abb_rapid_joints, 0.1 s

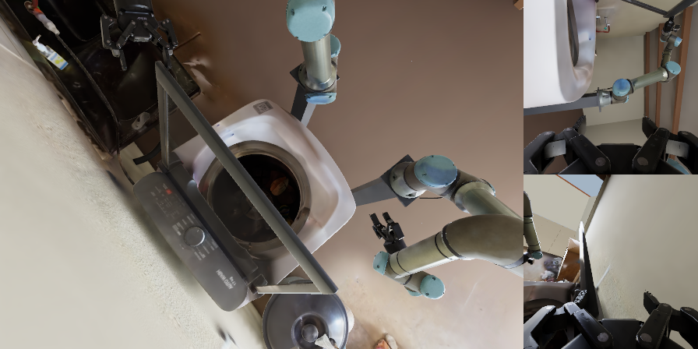R joints 47 -75 45 -22 -24 21, 596 -338 1220, 44 84 -31, 84 -27 47, 88. L joints 115 -58 126 -65 -142 -80, 213 319 666, -21 -98 5, -11 7 99, 88. Camera 607 87 1806, -11 -14 -98, -79 61 0
T_ROB_R: MoveAbsJ [47.3,-75.1,45.3,-22.4,-23.9,20.8], vmax, fine, tool0;
T_ROB_R: g_MoveTo 87.6;
T_ROB_L: MoveAbsJ [115.2,-57.9,126.3,-65.3,-142.4,-79.6], vmax, fine, tool0;
T_ROB_L: g_MoveTo 87.6;

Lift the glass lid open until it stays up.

T_ROB_R: MoveAbsJ [48.6,-71.9,40.2,-23.0,-23.8,24.7], vmax, fine, tool0;
